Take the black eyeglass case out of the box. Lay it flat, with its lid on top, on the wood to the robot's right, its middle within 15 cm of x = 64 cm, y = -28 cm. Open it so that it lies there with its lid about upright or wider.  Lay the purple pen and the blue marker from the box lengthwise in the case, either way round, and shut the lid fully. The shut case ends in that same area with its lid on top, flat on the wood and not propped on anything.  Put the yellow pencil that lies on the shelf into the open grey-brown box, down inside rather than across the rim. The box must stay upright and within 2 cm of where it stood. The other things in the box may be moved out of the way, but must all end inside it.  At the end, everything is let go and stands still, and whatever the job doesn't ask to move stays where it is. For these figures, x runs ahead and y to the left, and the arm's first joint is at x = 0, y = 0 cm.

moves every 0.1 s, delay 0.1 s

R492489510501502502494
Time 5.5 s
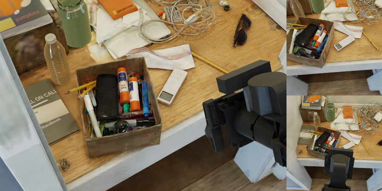C556 R539671349464564568589501546075

R484477519502503504494
R476480528500506504500
R470494529496508503500
R470507527492509502500
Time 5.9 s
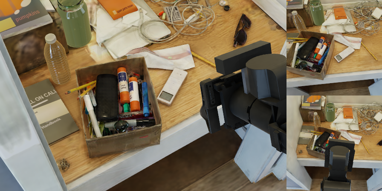C556 R534661356463558572590503544069

R470513527492510502500
R470512527493511502500
R468511527494511502500
R467514526494511503500
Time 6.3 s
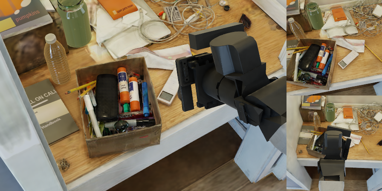C556 R524661365467561572593507536068

R466517525494511503500
R466520524494511502500
R477518515495509501500
R476521514495509501500
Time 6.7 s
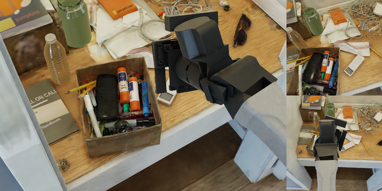C556 R513663374471562573595512528068

R473522515495509501500
R464525520496509502500
R473528512495507500500
R474532510495508500500
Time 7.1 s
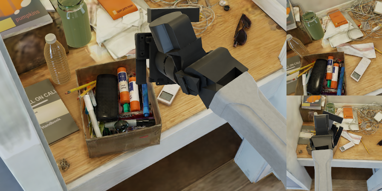C556 R504666379474562574597515521068

R472531511495509501500
R466531514496509502500
R473531509496507501500
R474536508496507500500
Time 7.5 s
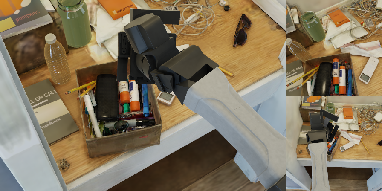C556 R493672384477563575597519514068

R472536509497508500500
R467539510497509501500
R475537504496507500500
R478542505496506500500
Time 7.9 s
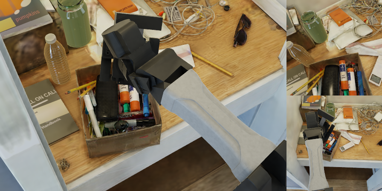C556 R486677387480562576597521508068

R478543508497506500500
R479539509498505500500
R482546510498503499500
R486547510497502499500
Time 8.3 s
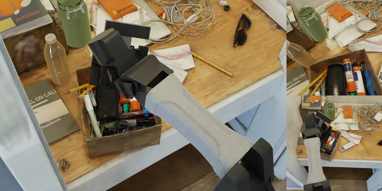C556 R480685390482562576597523504068

R491546510497501498500
R495548507496501496500
R497546505496500496500
R500545503495500495500
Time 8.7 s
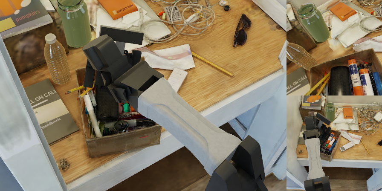C556 R475692393481560578597526504068

R502546501494500494500
R502547499493500494500
R501547499494499494500
R501545499494499494500
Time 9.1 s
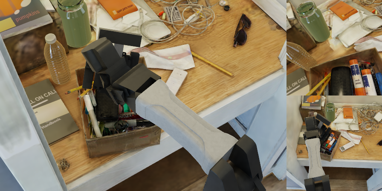C556 R475694394481560578597526504068

R502546498494499494500
R502546498493499494500
R503544497493499494500
R503541497493499494500
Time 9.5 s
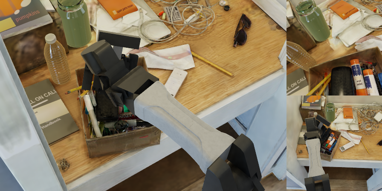C556 R474697395481560578597526504068

R503537497494499494500
R503535497494499495500
R503534497494499495500
R504533497495499495500
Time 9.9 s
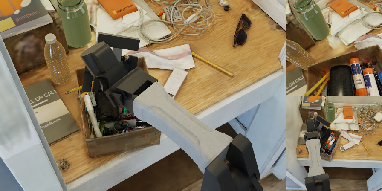C556 R474699395481561577597525504068

R503530497495499495500
R503522497496499496500
R502511499
R502501499
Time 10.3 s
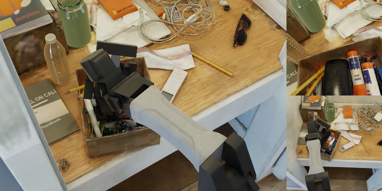C556 R474707394483565574598521504068

R502497500
R502497500
R502497500
R501497499
R500497499
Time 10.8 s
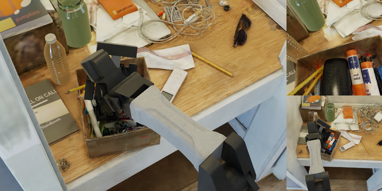C556 R475708394484565574598520504068

R500496500
R499494500
R499494500
R499494501
R499494501
R499494501
R499494501
R499494501
R499494501
R499495501
R499496502
R498498503
R497502505501500502500
R497506507
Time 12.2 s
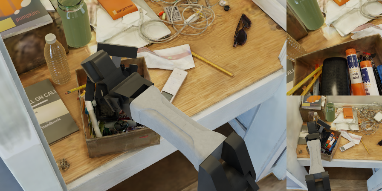C556 R475708394484566574598520504068

R497510508501499502500
R497515509
R499517506
R499522504499499499500
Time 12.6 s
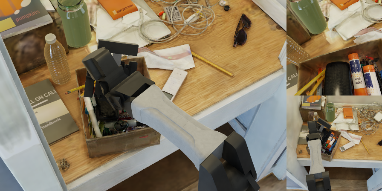C556 R474707396482563575597523505068

R498525505
R499529504498499499500
R501534503497499498500
R502538503496499497500
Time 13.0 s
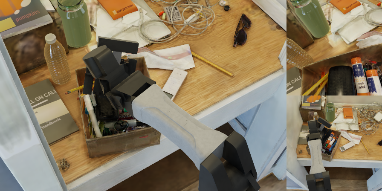C556 R473705398479560577596526506068

R503541502495499496500
R502539501496499496500
R501535500496499497500
R501531498496499497500
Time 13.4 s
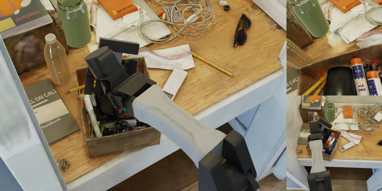C556 R473707399479561577596526506068

R502531498496499497500
R502531498496499496500
R503530498496500496500
R503526498497500497500
